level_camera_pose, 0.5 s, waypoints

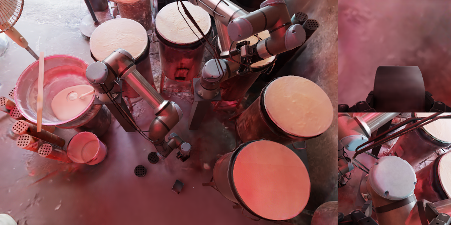R 311 794 575, -42 87 27, -9 -33 94, 88. L 124 1724 283, 0 100 0, 81 0 59, 75. Camera 1834, 0 93 37, 100 0 0
R578698394458587527491467594088 L531931321500600500581500559075

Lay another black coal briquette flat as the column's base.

L528921291537591516571460558050
